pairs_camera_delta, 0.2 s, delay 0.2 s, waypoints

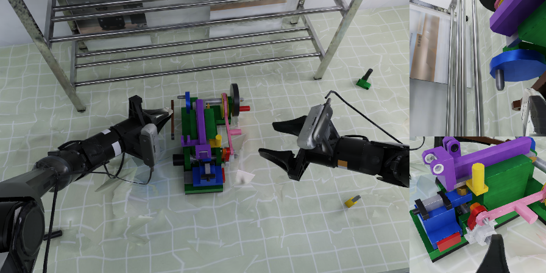R 137 6 631, -79 -18 58, 47 -78 40, 60. L -85 -49 696, 71 -44 56, 2 80 60, 7. Camera 676, 0 -48 -88

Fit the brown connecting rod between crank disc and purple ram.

R: position x=+0 y=+0 z=+0 rotation rx=+0.3 ry=+0.1 rz=-0.2 grip=+1 | L: position x=+3 y=-12 z=-15 rotation rx=+3.0 ry=+1.1 rz=+0.4 grip=-7
